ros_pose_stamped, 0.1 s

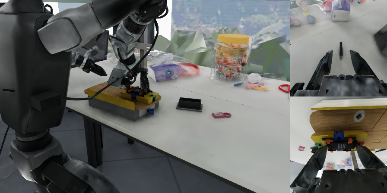R 253 -121 85, 39 2 -92, -7 100 -1, 70. L 374 188 51, 71 -47 -53, -55 -83 0, 43. Camera -289 -607 359, 71 59 -38, 64 -77 0
right_pose: {position: {x: 0.2527, y: -0.1207, z: 0.0850}, orientation: {x: -0.033, y: 0.980, z: 0.004, w: 0.198}}
right_gripper: {position: 0.0699}
left_pose: {position: {x: 0.3744, y: 0.1876, z: 0.0507}, orientation: {x: 0.837, y: -0.251, z: 0.465, w: 0.142}}
left_gripper: {position: 0.0425}

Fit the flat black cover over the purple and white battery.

right_pose: {position: {x: 0.2528, y: -0.1270, z: 0.0840}, orientation: {x: -0.031, y: 0.980, z: 0.000, w: 0.197}}
right_gripper: {position: 0.0292}
left_pose: {position: {x: 0.3744, y: 0.1876, z: 0.0506}, orientation: {x: 0.837, y: -0.251, z: 0.464, w: 0.142}}
left_gripper: {position: 0.0439}
